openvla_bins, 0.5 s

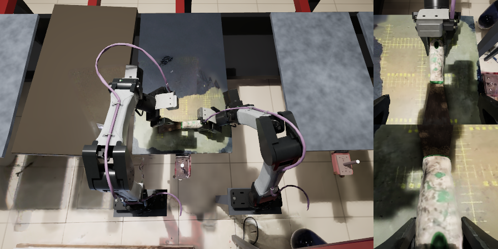R 60 -1 961, -79 21 57, -1 -94 34, 38. L -61 -50 818, 67 21 71, 3 95 -31, 85. Camera 940, 2 -32 -95

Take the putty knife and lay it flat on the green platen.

128 129 133 128 128 128 44 124 126 124 128 128 128 244
